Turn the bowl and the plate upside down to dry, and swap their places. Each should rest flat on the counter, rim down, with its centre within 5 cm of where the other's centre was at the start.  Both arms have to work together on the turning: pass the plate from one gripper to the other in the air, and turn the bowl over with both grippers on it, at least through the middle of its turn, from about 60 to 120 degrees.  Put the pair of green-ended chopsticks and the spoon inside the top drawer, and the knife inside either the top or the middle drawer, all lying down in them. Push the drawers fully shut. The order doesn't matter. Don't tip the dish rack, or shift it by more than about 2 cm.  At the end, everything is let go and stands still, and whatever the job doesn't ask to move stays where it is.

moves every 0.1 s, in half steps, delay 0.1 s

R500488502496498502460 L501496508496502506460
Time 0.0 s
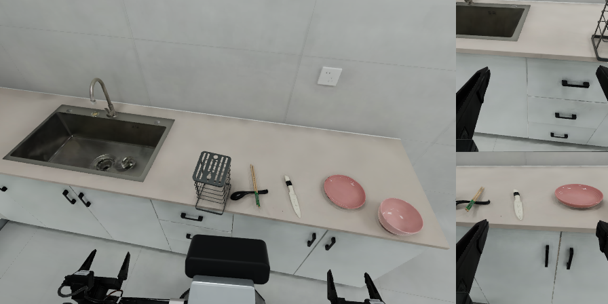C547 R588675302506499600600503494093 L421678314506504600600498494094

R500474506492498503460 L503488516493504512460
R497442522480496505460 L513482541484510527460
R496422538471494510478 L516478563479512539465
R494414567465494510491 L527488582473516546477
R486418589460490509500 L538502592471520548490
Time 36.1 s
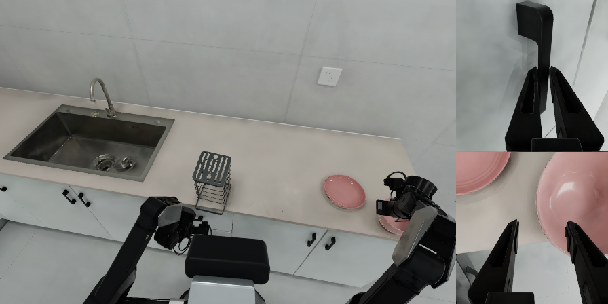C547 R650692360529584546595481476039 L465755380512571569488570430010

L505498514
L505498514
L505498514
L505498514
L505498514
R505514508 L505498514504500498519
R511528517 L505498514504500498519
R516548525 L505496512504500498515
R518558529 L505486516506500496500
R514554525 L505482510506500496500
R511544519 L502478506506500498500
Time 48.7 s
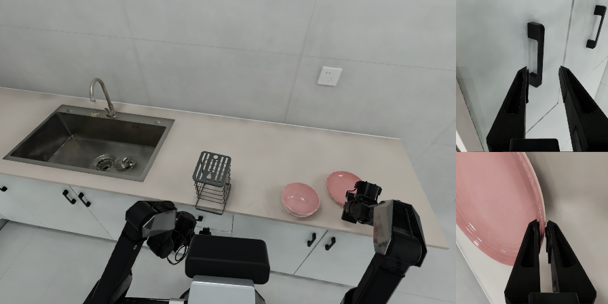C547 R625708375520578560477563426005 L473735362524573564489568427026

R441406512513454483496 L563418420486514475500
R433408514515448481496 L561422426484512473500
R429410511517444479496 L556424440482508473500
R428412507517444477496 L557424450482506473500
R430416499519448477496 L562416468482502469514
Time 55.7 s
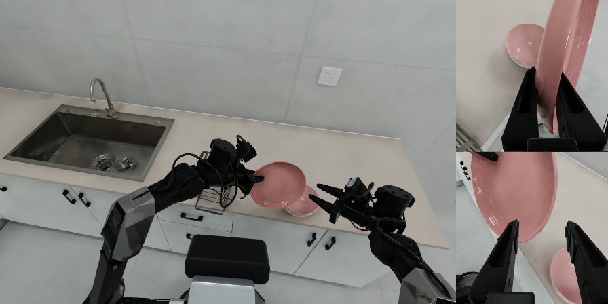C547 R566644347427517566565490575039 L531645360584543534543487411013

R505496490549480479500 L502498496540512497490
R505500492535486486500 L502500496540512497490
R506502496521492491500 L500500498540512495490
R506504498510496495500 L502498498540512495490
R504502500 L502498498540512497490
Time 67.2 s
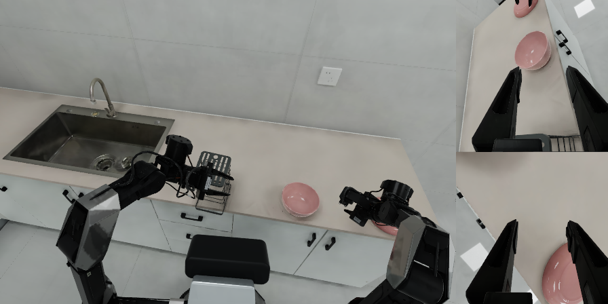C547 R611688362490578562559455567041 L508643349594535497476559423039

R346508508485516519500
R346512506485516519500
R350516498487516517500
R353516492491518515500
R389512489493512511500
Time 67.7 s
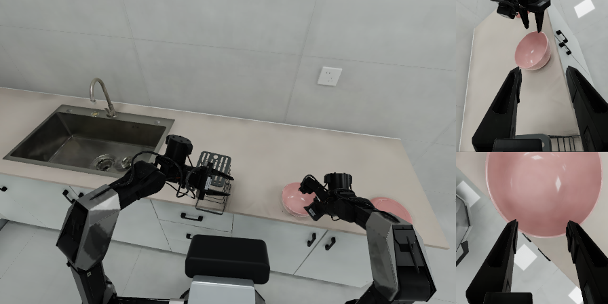C547 R577690363487583554579476556041 L508643349594535497476559423039

R421510489496504506500
R466506496
R484502499
R496502500
hold
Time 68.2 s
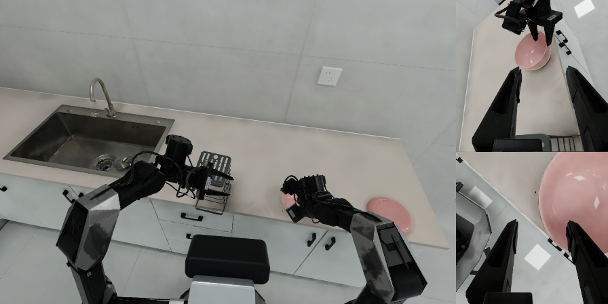C547 R564692361486584552582481554041 L508643349594535497476559423039

hold
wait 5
R499514512
R497528522
R496548532
R496560534
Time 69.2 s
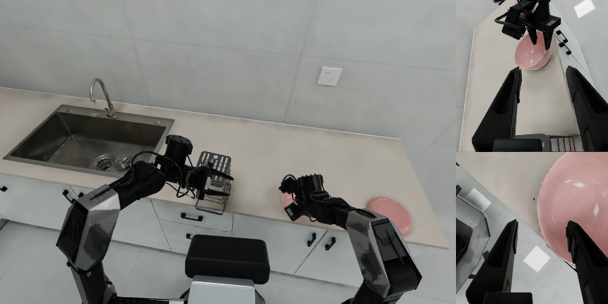C547 R563694364486583554582480553041 L508643349594535497476559423039

R496556528
R497548520
R499538516
R499534516
R501522508498500500460
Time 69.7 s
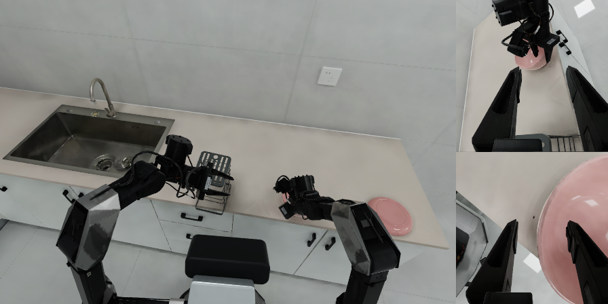C547 R561704371486583553582480553041 L508643349594535497476559423039

R502512502498500500460
R502502500498500500473
R502500500498500500492
hold
hold
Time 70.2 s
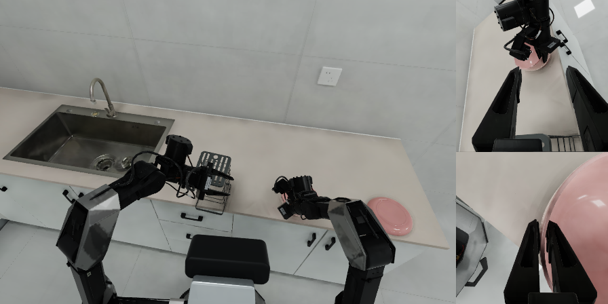C547 R561707371486584552582480554005 L508643349594535497476559423039

hold
hold
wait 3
R502488498
R502478494
R499458482502494496496
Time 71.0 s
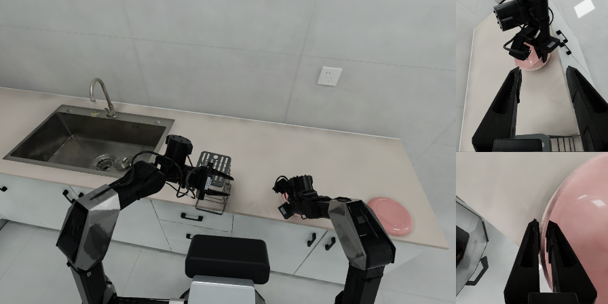C547 R562706371486585551582481554005 L508643349594535497476559423039

R494438474504490494496
R483432461505476484496
R473440448506464476496
R466454434504456470496
R467462426504452466496
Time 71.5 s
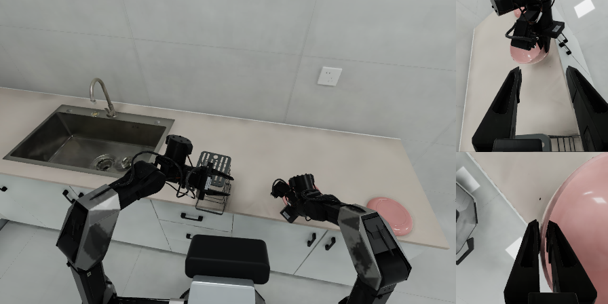C547 R560696362489587549567470568005 L508643349594535497476559423039

R471470426504450466496
R475474427504450468496
R480474437504452468496
R482474443502452468496
R483476451502454468496 L508504501
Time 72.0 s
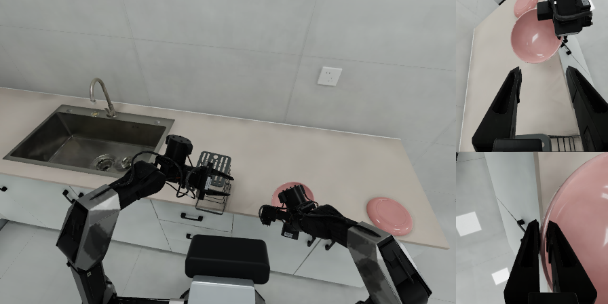C547 R555690346495588546521456587005 L508643349594535497476559423039

R483474457504456470496 L516508505
R480472467506456472496 L537518510
R480472471504456472496 L553524515
R480472475504456472496 L563530516
R482472475504456472496 L565532518
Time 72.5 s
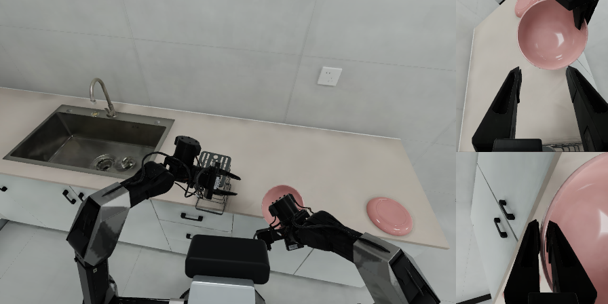C547 R552686337502589546474456586005 L515646351594535498476559423039

R484472475504458474496 L565530516
R484472477504462474496 L563530516
R489478483505472482496 L547522511
R489484489503480490496 L532514506
R496490494502490494496 L516504503
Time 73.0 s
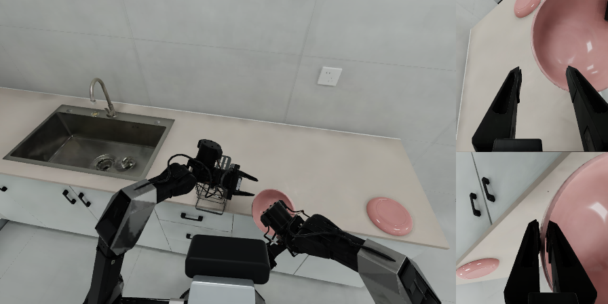C547 R549681332506587549440464572005 L528654355594535497476559423039

R498492498 L508498499
R498496500 L502496500
L502496498
hold
hold
hold
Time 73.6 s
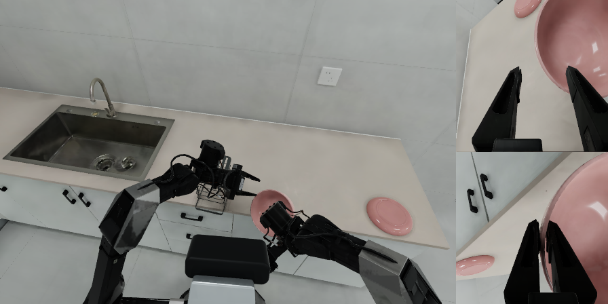C547 R549680331506587549438465570005 L529654355594535497476559423039

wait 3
L512504501
L524508504
L544516505498500498500
L558526504
L560528502
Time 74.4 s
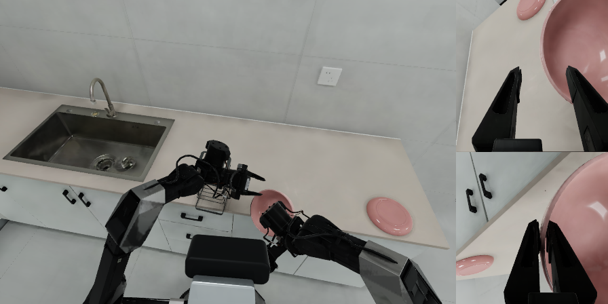C547 R549680331506586550437464569005 L534654356594534498477559423039

L556524498
L548518499
L542516497
L524512498500502500461
L508508499500502500461
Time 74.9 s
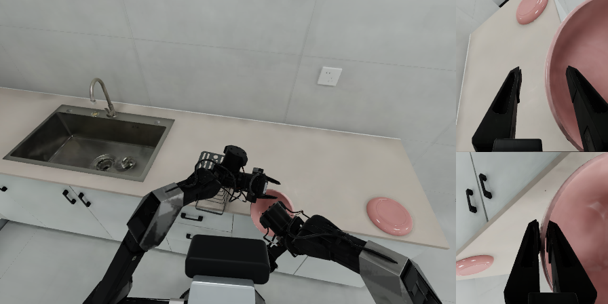C547 R549680331506586550437464569005 L546659356594534497477559423033

L500502500500500500474
L500500502500500500493
L500500500500500500494
L498500500500500500494
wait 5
R500500500500500500522
R500500500500500500522
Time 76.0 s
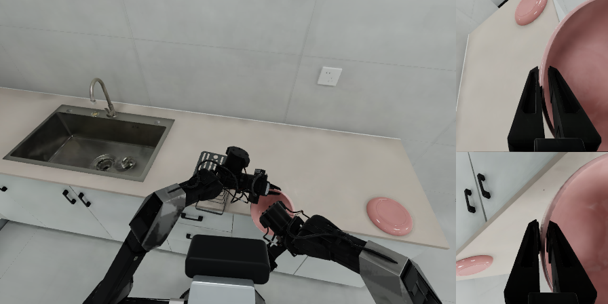C547 R548680331506586550438464569007 L547659356594534497477559422007

R502500500500502500516
hold
hold
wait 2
R498488494
R497476488
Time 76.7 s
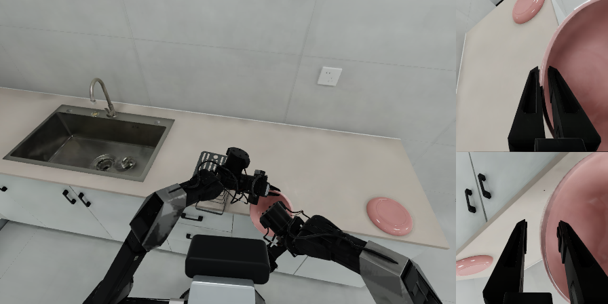C547 R549679331506586550438464569025 L547661356594535497476558422007

R498456474498504506540
R504442464495508510540
R515446459485516519540 L502498500
R527456460478524528536 L504498498502500502494
R538468461472536532524 L508496493502498504494
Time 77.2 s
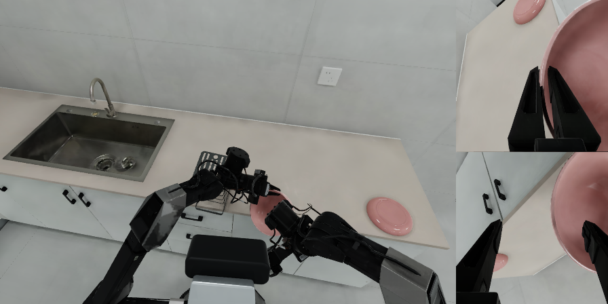C547 R550670323503591542447466577075 L547660356594534497476558422007

R542472461470542536511 L509496489500498506494
R535474458470542538500 L507498489
R531474458470544536500 L506500494
R520476463470542536500 L502504498
R512482471468540536500 L502504498
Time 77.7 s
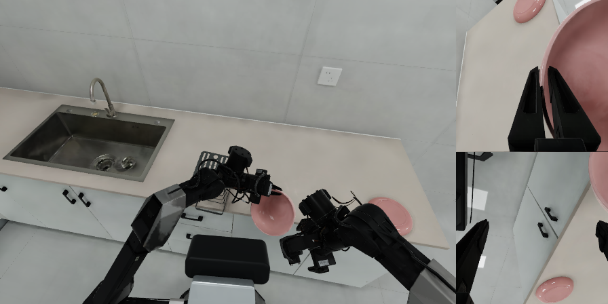C547 R558665312483597517486481597092 L548658355593536498476558422007

R503488484466538536500 L502506498
R497492492464540536500 L502506498
R493496511464538538500 L502504498
R491502523463536541500 L500504498
R495508542463536543500
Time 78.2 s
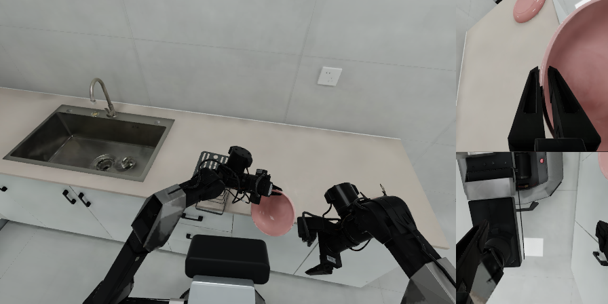C547 R556661309453588499518511598092 L548659355593536498476558422007

R499514552463538545500
R508518566465538546500
R517518571469538546500
R529518576473540546500
R537514576477542548500
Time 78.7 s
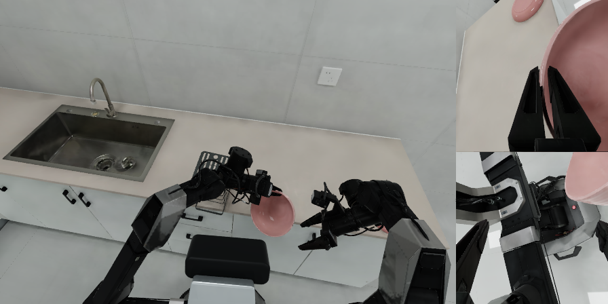C547 R556662322421561497534547581092 L548659355593537498475558422007

R547512573481542547500
R555512571485542545500
R547512551488532533500
R536512534491522521500
R519506517495512510500
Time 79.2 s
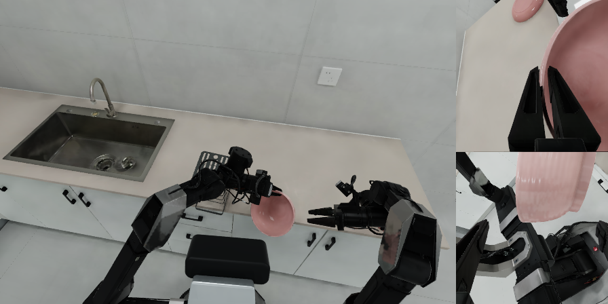C547 R566664338407532518536569563092 L548659355593537498475558422007

R508504505498506504500
hold
hold
hold
hold
